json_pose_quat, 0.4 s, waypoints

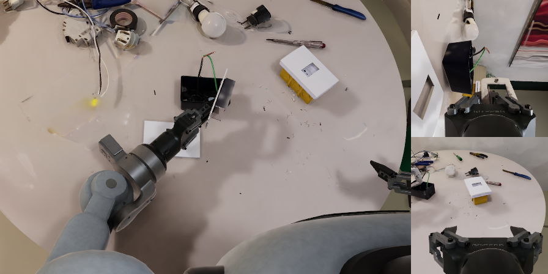R 298 -329 135, 77 24 -59, 29 -96 -3, 102. L 443 -2 79, 67 -74 0, 2 2 100, 17. Camera -5 200 850, 42 -20 -88, -10 -98 18
{"right": {"position": [0.298, -0.329, 0.135], "rotation": [0.076, -0.883, -0.123, -0.446], "gripper": 0.102}, "left": {"position": [0.443, -0.002, 0.079], "rotation": [0.663, 0.656, 0.265, 0.245], "gripper": 0.017}}

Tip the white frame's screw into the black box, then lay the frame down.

{"left": {"position": [0.437, -0.006, 0.116], "rotation": [0.723, 0.468, 0.505, -0.054], "gripper": 0.000}}
